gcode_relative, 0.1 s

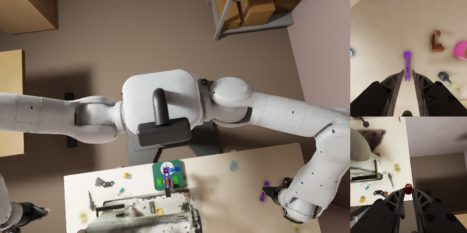R 293 -536 206, 27 -3 -96, -11 -99 0, 16. L 375 429 58, 7 1 -100, 52 85 4, 24. Camera 113 18 1047, -16 2 -99, 14 99 0

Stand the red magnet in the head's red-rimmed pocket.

T1 G91 G1 X0.0 Y0.0 Z0.0 A0.0 B0.0 C0.0 S0.0
T2 G91 G1 X-0.1 Y0.2 Z-1.1 A0.0 B0.0 C0.0 S25.0
